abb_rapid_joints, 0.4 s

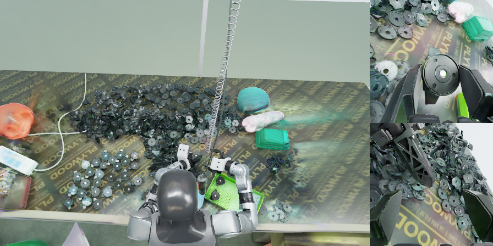R joints -23 -33 -8 -5 -5 -6 63, 320 -125 149, 56 73 -39, 78 -30 55, 69. L joints -43 2 -14 -3 -49 54 18, 348 -76 118, 64 -64 -42, -45 -76 47, 41. Camera -143 1 1114, 57 -2 -82, -2 -100 1
T_ROB_R: MoveAbsJ [-22.9,-33.3,-7.9,-5.4,-4.7,-6.3,62.6], vmax, fine, tool0;
T_ROB_R: g_MoveTo 69.0;
T_ROB_L: MoveAbsJ [-42.9,1.6,-14.4,-3.2,-49.0,54.0,18.0], vmax, fine, tool0;
T_ROB_L: g_MoveTo 41.4;

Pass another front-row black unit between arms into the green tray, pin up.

T_ROB_R: MoveAbsJ [-23.3,-33.2,-7.7,-5.2,-5.0,-6.4,62.2], vmax, fine, tool0;
T_ROB_R: g_MoveTo 68.4;
T_ROB_L: MoveAbsJ [-44.8,1.0,-15.5,-1.6,-47.8,52.1,16.4], vmax, fine, tool0;
T_ROB_L: g_MoveTo 0.0;
